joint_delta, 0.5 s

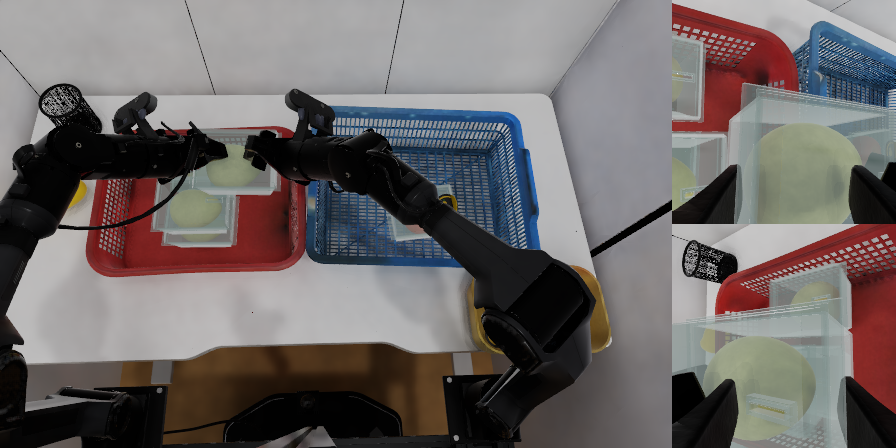R joints 41 103 -88 17 34 39, 360 56 263, 43 61 -67, 2 -75 -67, 52. L joints -7 83 -69 -40 51 3, 361 148 266, 42 -55 -72, -1 -79 61, 54. Camera -21 -21 902, 39 -4 -92, -3 -100 3

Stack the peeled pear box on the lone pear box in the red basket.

R488670240492621518497 L584630365470605558496
